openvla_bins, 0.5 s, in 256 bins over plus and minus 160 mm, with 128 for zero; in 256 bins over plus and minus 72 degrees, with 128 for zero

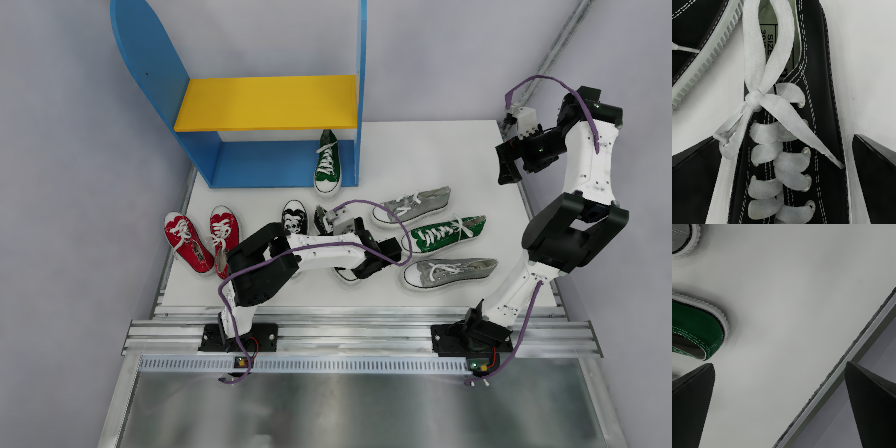R 477 -141 818, -21 7 98, 87 -45 22, 85. L 4 51 882, -38 -43 82, 89 -41 20, 86. Camera 859, -3 -47 -88

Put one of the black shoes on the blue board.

128 128 128 128 128 128 255 124 135 136 126 126 129 255
